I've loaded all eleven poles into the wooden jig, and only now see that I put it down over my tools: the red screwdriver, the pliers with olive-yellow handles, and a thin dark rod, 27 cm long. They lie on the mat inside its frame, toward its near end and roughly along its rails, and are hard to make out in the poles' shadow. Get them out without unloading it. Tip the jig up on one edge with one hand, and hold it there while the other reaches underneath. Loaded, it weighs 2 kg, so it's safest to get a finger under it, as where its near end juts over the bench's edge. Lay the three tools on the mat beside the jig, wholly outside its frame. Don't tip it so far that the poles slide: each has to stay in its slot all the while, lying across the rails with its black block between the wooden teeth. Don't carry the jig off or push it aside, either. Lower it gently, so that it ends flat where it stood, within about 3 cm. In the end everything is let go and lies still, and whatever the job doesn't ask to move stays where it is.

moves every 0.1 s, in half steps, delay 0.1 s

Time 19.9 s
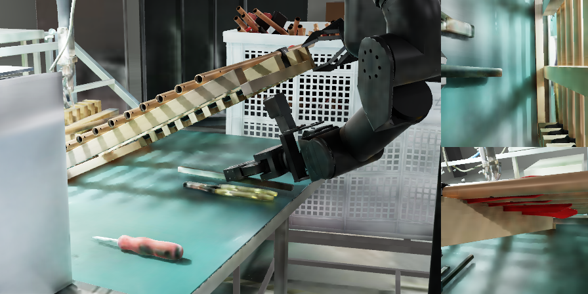C514 R550542613410543508541589481049e674485628 L508597578420537547551500586013e572526489

L531480483e497484470
L518486492
L507492498
L500496500
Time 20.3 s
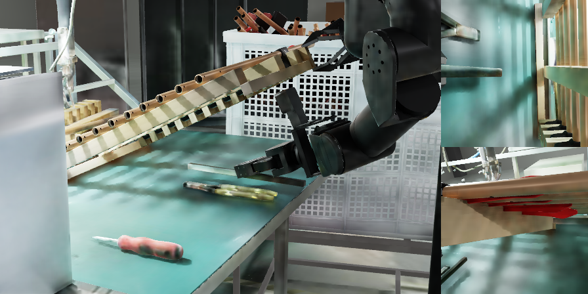C514 R550542613410543508541589481049e674485628 L512595576420538547551500586013e572523484

hold
hold
hold
hold
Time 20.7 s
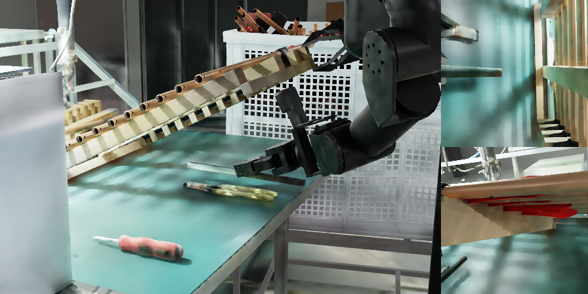C514 R550542613410543508541589481049e674485628 L512594576420538547551500586013e572523484

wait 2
L492498483
L484498467
L469498443
L460498430500498500490
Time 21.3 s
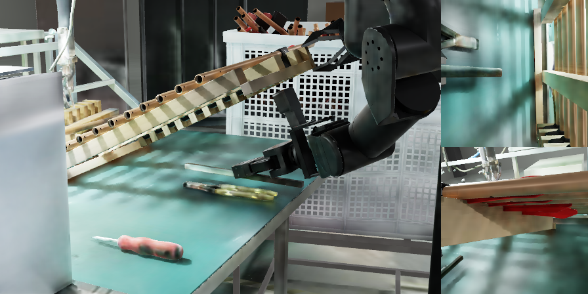C514 R550542613410543508541589481049e674485628 L510594571420537547551499586013e571522481

L451498411
L447498402500496502490
L444498395
L446500397498498500490
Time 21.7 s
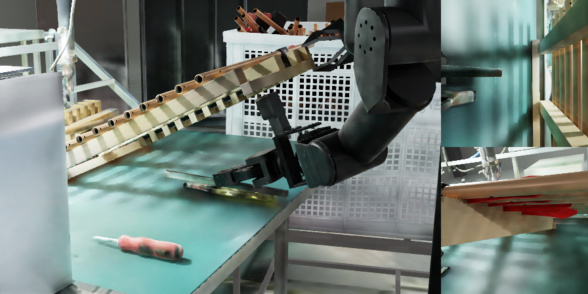C514 R550542613410543508541589481049e674485628 L500593554419537546549499587013e566517472

L440500398
L437498399498498501490e483472469
L430498402e484476475
L427498405498496500490
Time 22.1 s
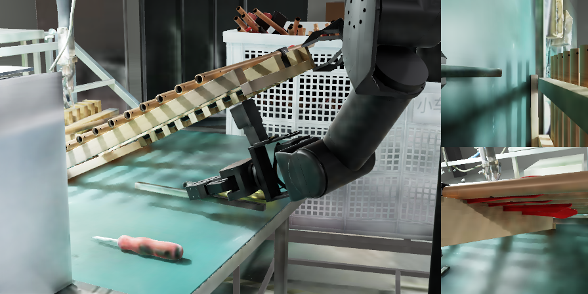C514 R550542613410543508541589481049e674485628 L489593536419537545548499588013e561511465

L422496412
L420496419498498501490
L430510435
L441522450
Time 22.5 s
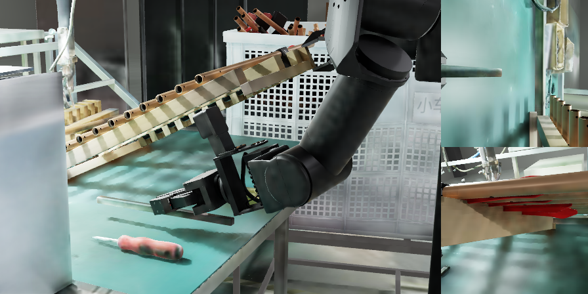C514 R550542613410543508541589481049e674485628 L473594516418538543546499589013e555508461

L461530467
L473528483e503532530
L487518495e507524522
L493510496
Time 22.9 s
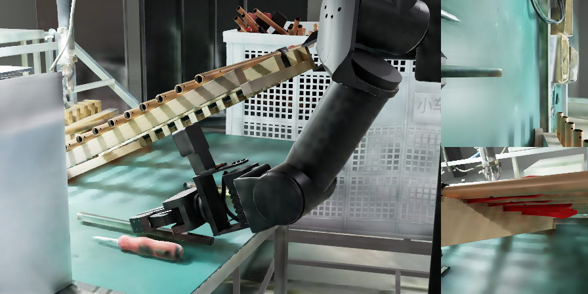C514 R550542613410543508541589481049e674485628 L467599510418538543546500589013e553512465

L496504499500498502521
L498500501500498500521
L498498501502500500516
hold
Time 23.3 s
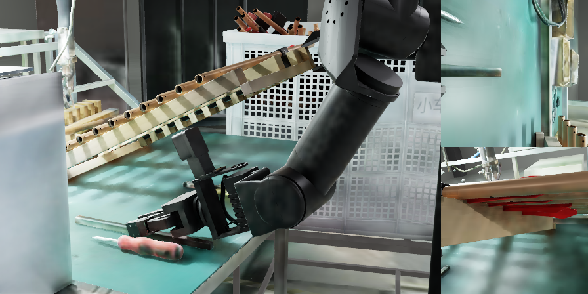C514 R550542613410543508541589481049e674485628 L466600510417537542546500589029e554514466

hold
hold
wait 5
L517492492
L532484481
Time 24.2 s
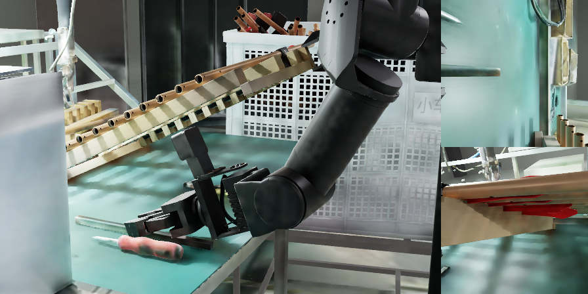C514 R550542613410543508541589481049e674485628 L466600510417537542546500589031e554513466

L558472467
L576464460
L593472485
L599482515499500498500
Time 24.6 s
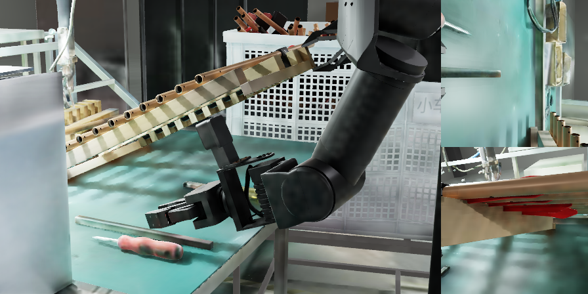C514 R550542613410543508541589481049e674485628 L475594505417536542545500589031e558507461

L587492555500498498500
L579502580
L567504594500498498535
L562504596500496498535e556520537
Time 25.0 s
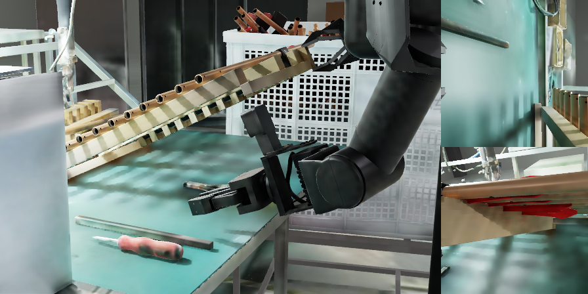C514 R550542613410543508541589481049e674485628 L494592516417537541544501590037e568505462

L559502600502496499523e557524544
L558502595502494499506
L558502597
L557502599
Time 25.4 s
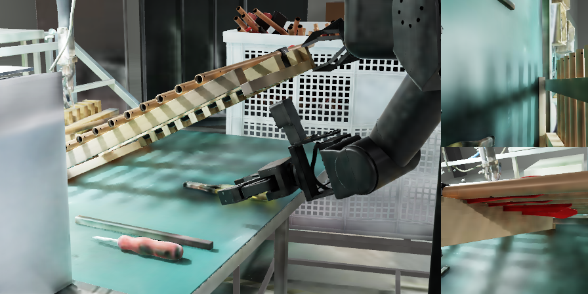C514 R550542613410543508541589481049e674485628 L506593536416538539542501591065e578509470

L554502594502498499500
L551502590
L540502570502498499500
L530502553
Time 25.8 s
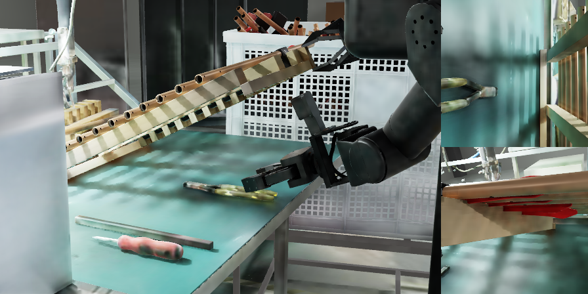C514 R550542613410543508541589481049e674485628 L516593552416538538542501591065e584513479

L516502527
L508502510e491506502
Le489504495
hold
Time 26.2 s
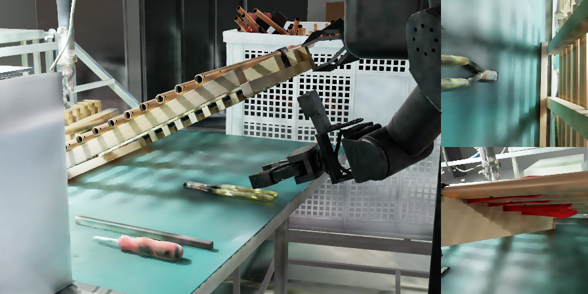C514 R550542613410543508541589481049e674485628 L520593559415538537540500592065e586515483

hold
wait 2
L489506503
L477512509
L461516517500498502500
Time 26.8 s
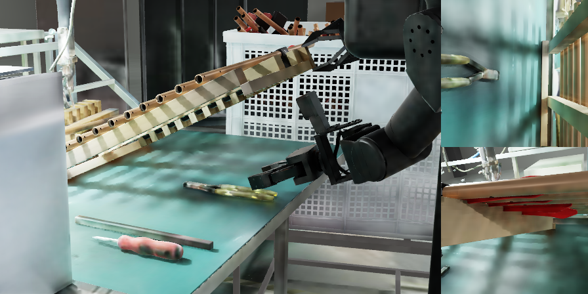C514 R550542613410543508541589481049e674485628 L519594559416538538541500591065e584516483

L451518521e459532514
L448518524e453532513
L455516523
L471510517
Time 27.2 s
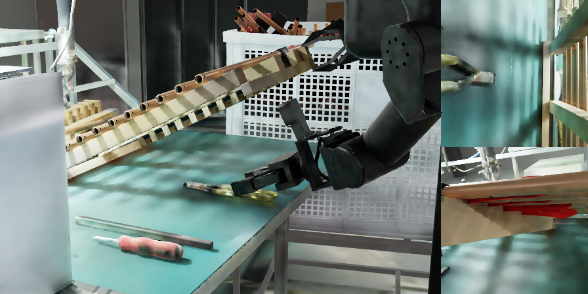C514 R550542613410543508541589481049e674485628 L510599563415538537540500592065e578521485

L478508513
L479508511e472514503
L486504507e473510499
L494500507500502500460
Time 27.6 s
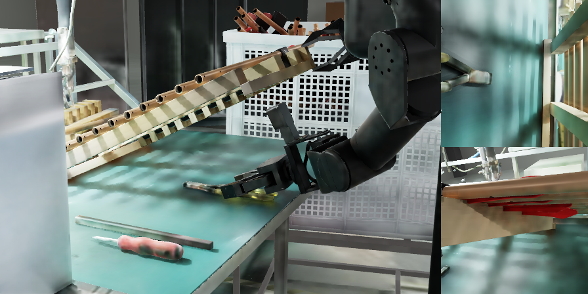C514 R550542613410543508541589481049e674485628 L505600565415537537539500592065e574524487

L500500502500500500460
L498498501500500500460
L500500502500500500460
L500500500500500500460
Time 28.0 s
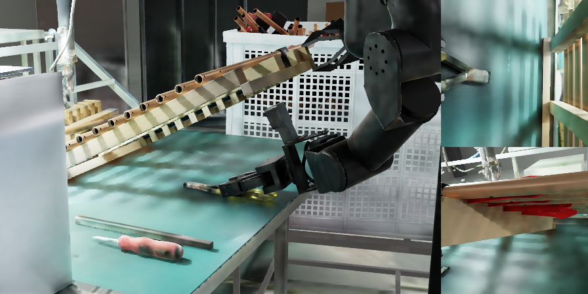C514 R550542613410543508541589481049e674485628 L505600565415538537540500592042e573524487

L500500500500500500460
L504492499
L512484495
L516478494
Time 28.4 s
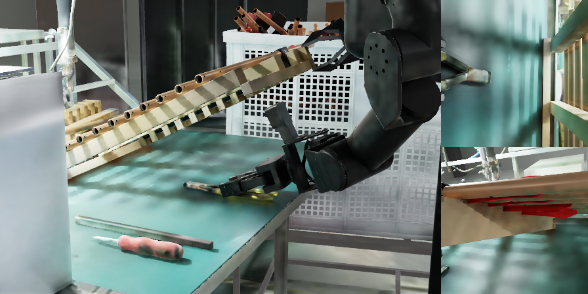C514 R550542613410543508541589481049e674485628 L506600565415538537540500592042e573524486

L518478494
L511486497
L504494499e491498494
Le491502496
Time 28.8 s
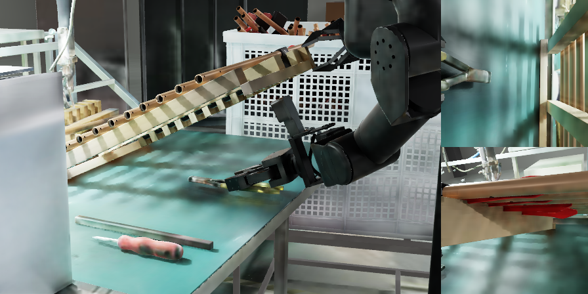C514 R550542613410543508541589481049e674485628 L508597564415538537540500592042e574522483

L497496503
L499496504
L500496502
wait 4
L493498488
L484498473
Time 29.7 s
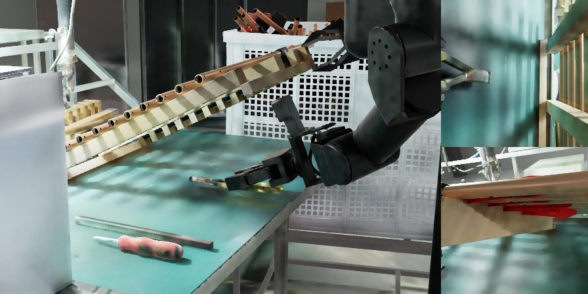C514 R550542613410543508541589481049e674485628 L508597564415538537540500592042e573522482

L474500450500502500490
L467500436
L457500417498504501490
L453498409
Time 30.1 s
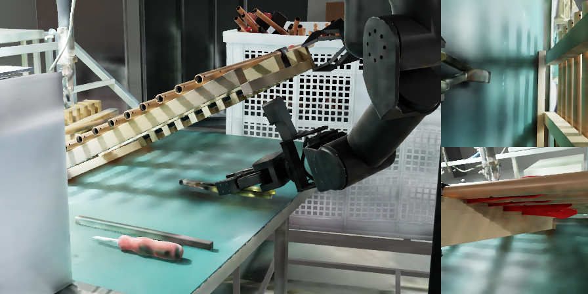C514 R550542613410543508541589481049e674485628 L503596554416538539541499591042e570519476

L448498404498504501490
L450498405
L448500404496504501490
L449500410
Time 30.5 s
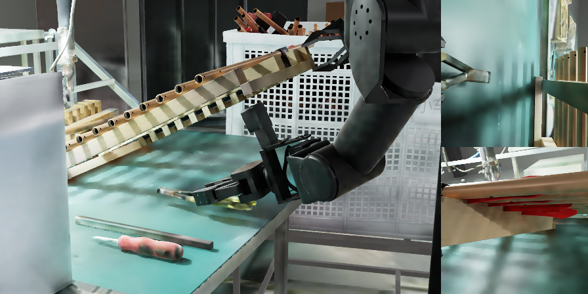C514 R550542613410543508541589481049e674485628 L492595536417537541544499590042e563513467

L453506424e487486484
L463514437498502501490e495498497
L476522457
L484526473
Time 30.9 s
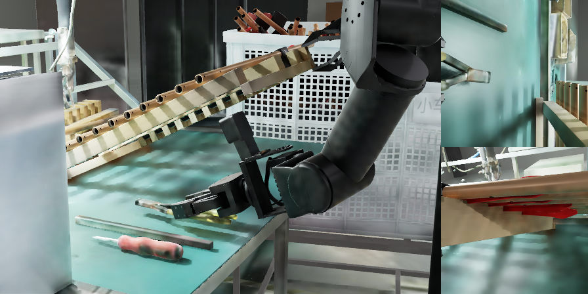C514 R550542613410543508541589481049e674485628 L484597522418537542546500589042e560511464

L490518489
L495512495
L498506500500500500521
L499502498500500500521
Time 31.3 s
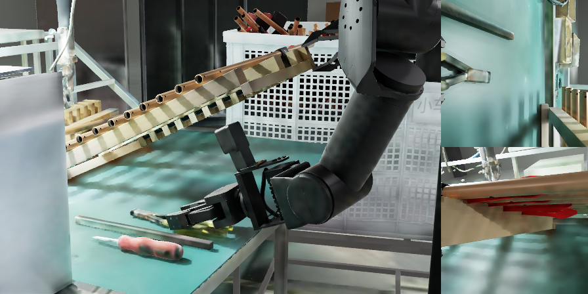C514 R550542613410543508541589481049e674485628 L483600520417537542545500589042e560513466

L499500498500500500519
L499504496498500500506
L499504496
L501504496
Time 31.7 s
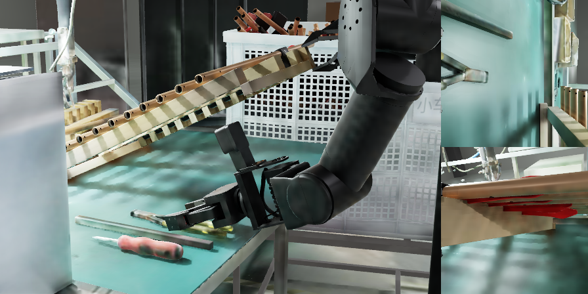C514 R550542613410543508541589481049e674485628 L483600520417537542546500589062e560513466

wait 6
L510484494
L521468489
R503506497 L538454479
R507512496500498502490 L551444470
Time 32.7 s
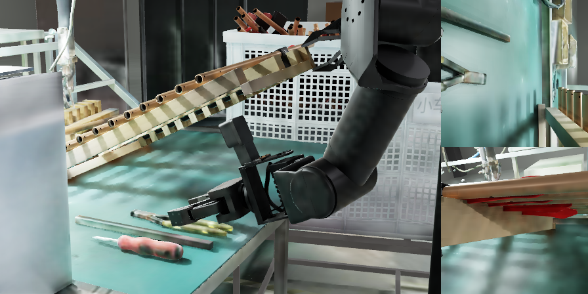C514 R550542613410543508541589481049e674485628 L485596518417537542545501589062e560509463

R512524493503498505490 L565456457
R517534490504498507490 L571470450
R522546487504500507490 L575482443
R524554486504500509490 L572486438
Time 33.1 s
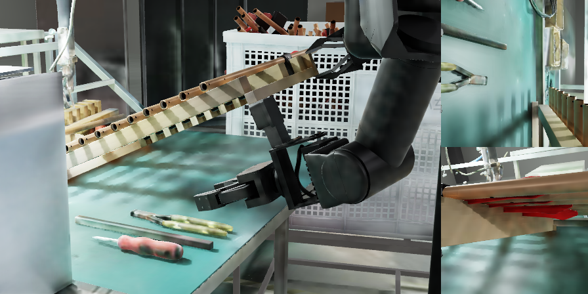C514 R552546612408539509537591483049e674486629 L497587510417536542546500589062e564499457

R527562484505500512490 L574490438
R527568484505498512490 L573490440e545478501
R526572486505498512490 L571490442e546482506
R526576486507500512490 L569490439
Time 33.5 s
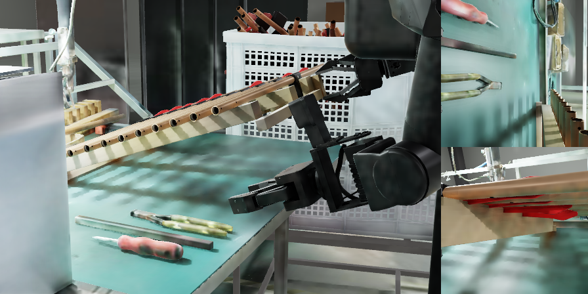C514 R557558610405529510528595487049e672490626 L511585498417537543546500589062e571494456

R524578486507500512490e480542464 L556492450
R522578487507500512490 L545494462
R519578490507500512490 L525496482
R517576492505500512490 L510500494
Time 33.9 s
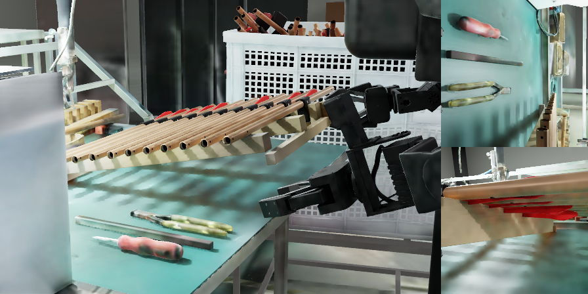C514 R561573608402518512517598492049e668499620 L521583489417537542546501589062e576492457

R512572493506500510490
R510568492506500510490
R508564494504500509490
R507558496504500507490
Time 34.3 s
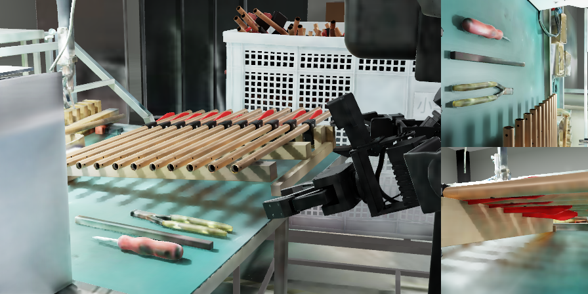C514 R564586607401508512507600497049e660509615 L522583489417538542546501589062e576492457

R505548495505500505490
R503542495503500505490
R503534497
R503528497501500502490
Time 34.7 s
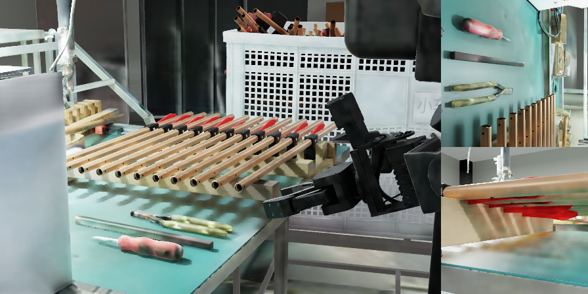C514 R565594606401502512502600499049e653516613 L522583489417537542546501589062e576492457

R503518497 Le511498505
R501512496 Le511498505
R501506496e493506511 L499500496
R501504496e496504509
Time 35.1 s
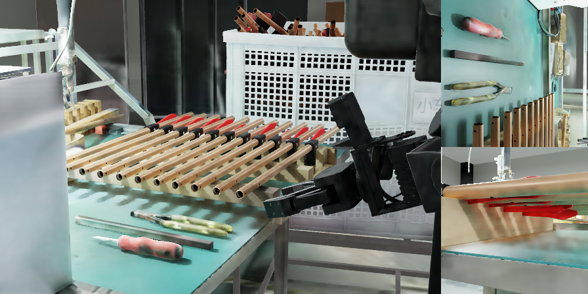C514 R565597607401500512500600500049e650519612 L522583489417537542546500589062e577492457

R501502494
R501502494
R503502495
R503502497
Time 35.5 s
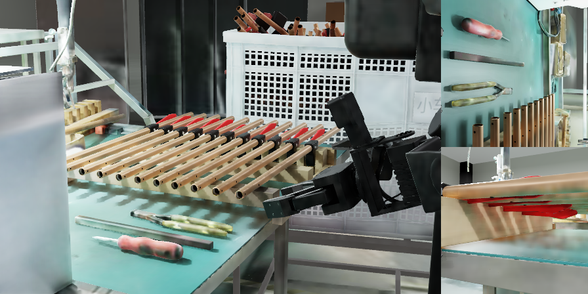C514 R564597607401500512500600500049e650519613 L522583489417537542546501589062e577492457

R503502497
R502502499
hold
R502502500500500500522
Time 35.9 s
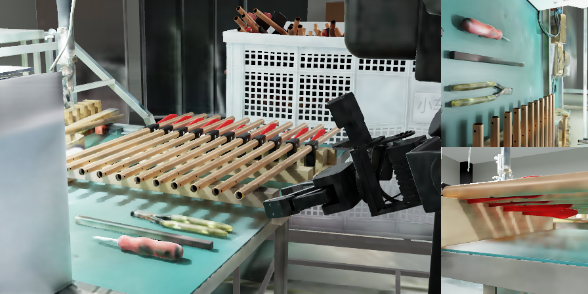C514 R565597606401500512500600500049e650519613 L522583489417537542546501589062e578492457

R502502500500500500522
R502502500500500500519
R504506501499500498505
R504506501
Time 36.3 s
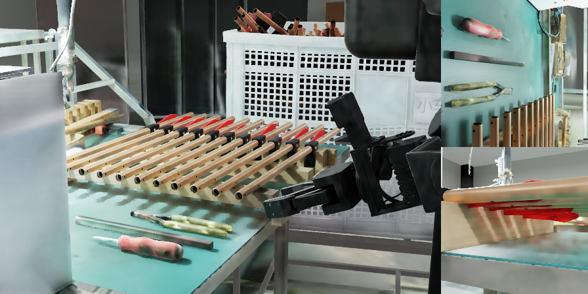C514 R564596606401499512499600500070e649519613 L522583489417537542546501589062e578492457

R503504503
R503504503
R519502499
R536502497
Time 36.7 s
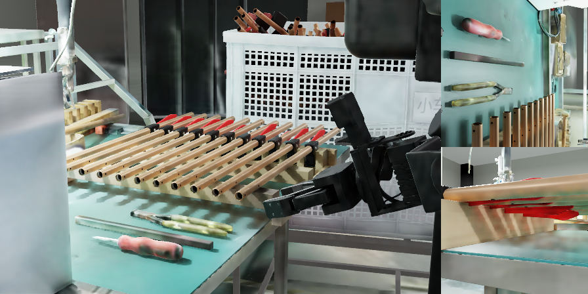C514 R565597606401499512499600500070e650519613 L522583489417537542546501589062e578492457

R553502495
R562502493
R558504492
R549504494
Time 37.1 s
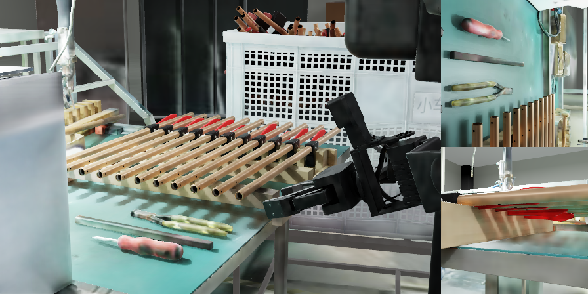C514 R575597605401499512499600500070e652517613 L522583489417537542546501589062e578492457

R527502499
R512502501
hold
hold
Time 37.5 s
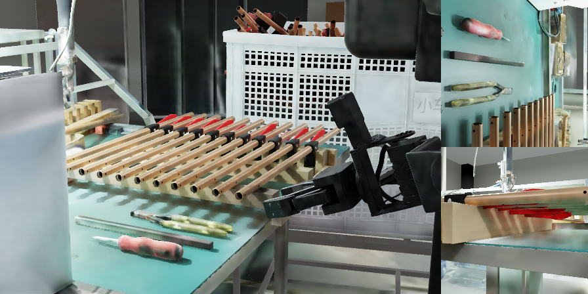C514 R579597604401500512500600500070e653516613 L522583489417537542546501589062e578492457

hold
hold
hold
hold
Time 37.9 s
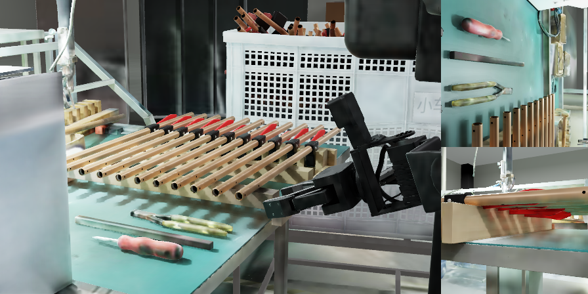C514 R579597604401500512500600500070e653516613 L522583489417537542546501589062e578492457

hold
hold
hold
hold
